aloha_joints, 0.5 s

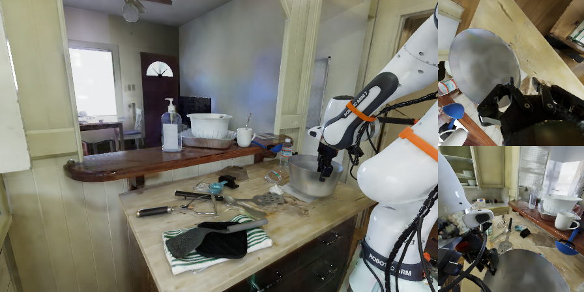R joints -28 -25 -25 -166 -31 158 -56, 269 -304 137, 15 -26 -95, -48 82 -30, 50. Camera 16 638 488, 64 -72 -26, -74 -67 3
[-0.496, -0.439, -0.430, -2.894, -0.547, 2.755, -0.973, 0.60]

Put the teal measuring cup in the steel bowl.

[-0.478, -0.574, -0.401, -2.887, -0.510, 2.609, -0.981, 0.60]
